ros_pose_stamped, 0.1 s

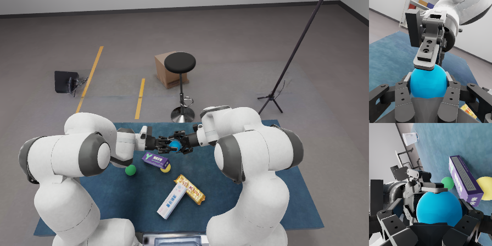R 449 14 193, -2 94 -34, -33 -32 -89, 85. L 446 2 191, 0 -97 -26, -91 -11 39, 48. Camera -90 -65 1069, 62 1 -79, -2 -100 -3
right_pose: {position: {x: 0.4493, y: 0.0136, z: 0.1930}, orientation: {x: -0.807, y: 0.132, z: 0.103, w: 0.566}}
right_gripper: {position: 0.0850}
left_pose: {position: {x: 0.4455, y: 0.0020, z: 0.1907}, orientation: {x: 0.667, y: -0.432, z: 0.332, w: 0.508}}
left_gripper: {position: 0.0482}

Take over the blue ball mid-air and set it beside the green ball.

right_pose: {position: {x: 0.4474, y: 0.0089, z: 0.1919}, orientation: {x: -0.807, y: 0.138, z: 0.105, w: 0.565}}
left_pose: {position: {x: 0.4472, y: 0.0071, z: 0.1931}, orientation: {x: 0.670, y: -0.428, z: 0.332, w: 0.508}}
left_gripper: {position: 0.0080}
